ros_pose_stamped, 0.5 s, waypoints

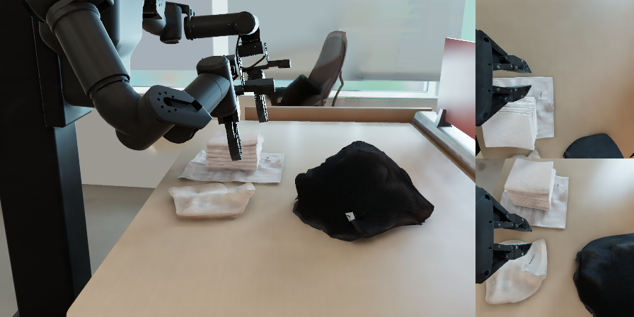R 303 84 114, 13 27 -96, 7 -96 -26, 30. L 355 489 123, 18 -20 -96, -7 -98 19, 32. Camera 428 -1133 478, -10 95 -29, 100 10 0
right_pose: {position: {x: 0.3031, y: 0.0836, z: 0.1140}, orientation: {x: -0.988, y: -0.025, z: -0.069, w: 0.133}}
right_gripper: {position: 0.0301}
left_pose: {position: {x: 0.3552, y: 0.4888, z: 0.1228}, orientation: {x: 0.990, y: -0.027, z: 0.096, w: 0.100}}
left_gripper: {position: 0.0319}

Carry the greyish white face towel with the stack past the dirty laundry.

right_pose: {position: {x: 0.2942, y: 0.1449, z: 0.0924}, orientation: {x: -0.990, y: 0.023, z: -0.005, w: 0.142}}
right_gripper: {position: 0.0296}
left_pose: {position: {x: 0.3076, y: 0.4991, z: 0.0929}, orientation: {x: 0.994, y: -0.019, z: -0.001, w: 0.104}}
left_gripper: {position: 0.0301}
